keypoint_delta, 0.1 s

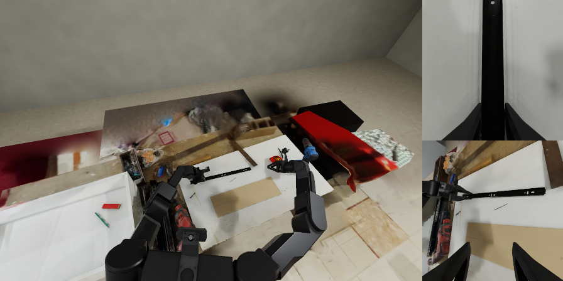R 364 958 602, -74 59 33, 68 65 34, 44. L -37 1176 641, 52 84 17, 26 4 -97, 23. Camera 1210, 1 77 64, 100 -1 0

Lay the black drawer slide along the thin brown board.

R500500500496497498502503501 L499494499493499524505501478
